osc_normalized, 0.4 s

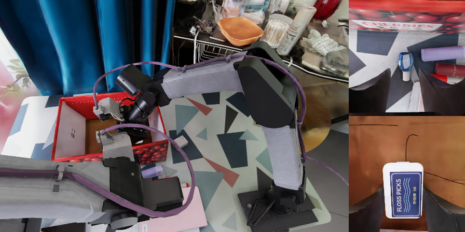R 274 87 26, -5 56 -83, 100 7 -2, 51. L 101 110 67, 69 10 -72, 14 -99 -1, 41. Camera -82 58 569, 60 -19 -78, -18 -98 10

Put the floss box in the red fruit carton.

[0.001, -0.003, -0.002, 0.000, 0.000, 0.000, 0.76, 0.000, 0.000, 0.000, 0.000, 0.000, 0.000, 0.07]
